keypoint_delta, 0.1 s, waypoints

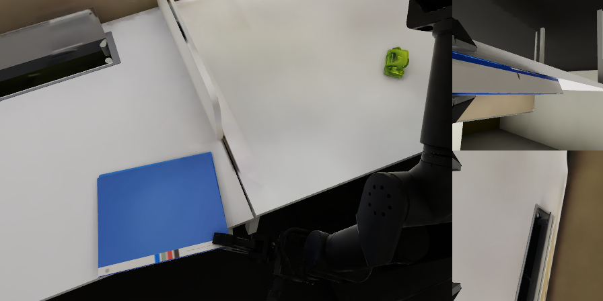R 734 699 811, -48 58 66, 80 -3 61, 107. L -42 834 141, -96 15 23, -14 -99 3, 44. Camera 853, -3 91 42, 100 3 0

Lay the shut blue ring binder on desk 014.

L520499487507548497495460500
